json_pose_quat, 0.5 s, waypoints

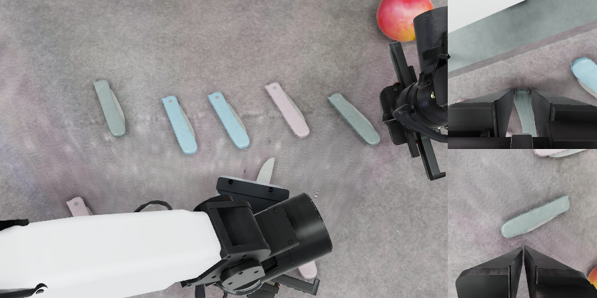R 353 -250 27, 30 9 -95, 92 25 31, 2. L 162 -53 13, 17 -9 -98, 34 94 -3, 20. Camera 2 -15 723, 41 -2 -91, -1 -100 2
{"right": {"position": [0.353, -0.250, 0.027], "rotation": [0.092, 0.598, 0.787, 0.126], "gripper": 0.002}, "left": {"position": [0.162, -0.053, 0.013], "rotation": [0.093, 0.173, 0.980, -0.032], "gripper": 0.020}}

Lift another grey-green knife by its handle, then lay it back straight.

{"right": {"position": [0.349, -0.246, 0.015], "rotation": [0.096, 0.600, 0.784, 0.124]}, "left": {"position": [0.163, -0.053, 0.013], "gripper": 0.000}}
